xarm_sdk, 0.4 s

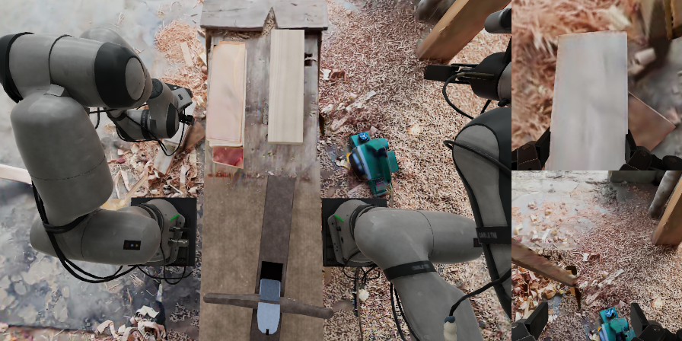R 350 -401 658, 50 -1 -87, -2 -100 0, 89. L 402 329 93, 1 4 -100, -24 -97 -4, 74. Camera 88 9 1175, 9 -1 -100, 0 -100 1
right.set_servo_cartesian([350.3, -401.0, 657.9, -180.0, -30.1, -1.3])
right.set_gripper_position(850)
left.set_servo_cartesian([402.2, 328.6, 93.0, -177.9, 0.0, -13.8])
left.set_gripper_position(708)

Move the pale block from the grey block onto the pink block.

left.set_servo_cartesian([400.8, 326.4, 189.1, -177.8, -0.4, -13.4])
left.set_gripper_position(323)
